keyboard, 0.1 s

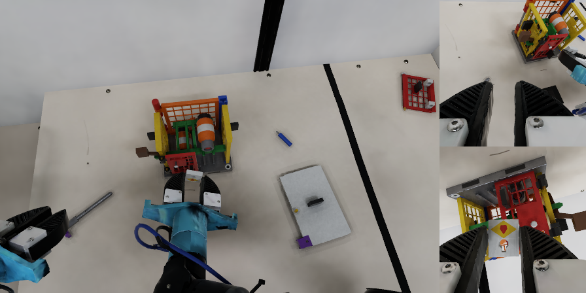R -53 584 191, -2 53 84, -97 -20 10, 31. L -265 487 99, 36 63 69, 93 -27 -24, 19. Camera 686, 0 91 42, 100 0 0

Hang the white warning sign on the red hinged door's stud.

R> a4 f3 i1 q2 l2 x31
